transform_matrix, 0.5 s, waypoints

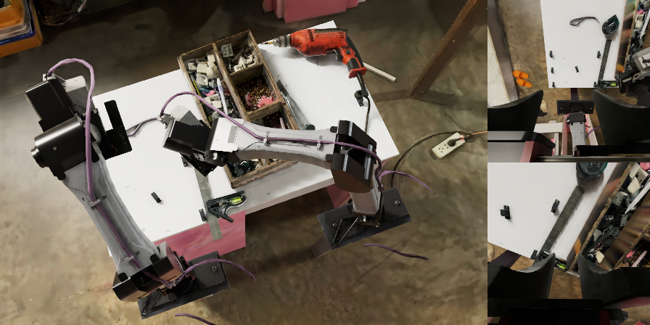R 247 92 127, 41 16 -90, 47 -88 6, 39. L 271 296 314, 44 0 -90, 0 -100 0, 87. Camera -100 120 1151, 29 -10 -95, -33 -94 0
right matrix: 0.784 0.470 0.405 0.247 0.445 -0.881 0.160 0.092 0.432 0.055 -0.900 0.127; gripper: 0.039
left matrix: 0.896 0.002 0.445 0.271 0.002 -1.000 0.001 0.296 0.445 0.000 -0.896 0.314; gripper: 0.087

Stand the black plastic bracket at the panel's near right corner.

right matrix: 0.816 0.372 0.442 0.211 0.318 -0.928 0.193 0.237 0.482 -0.017 -0.876 0.062; gripper: 0.037
left matrix: 0.895 0.002 0.446 0.271 0.002 -1.000 0.001 0.296 0.446 0.000 -0.895 0.314
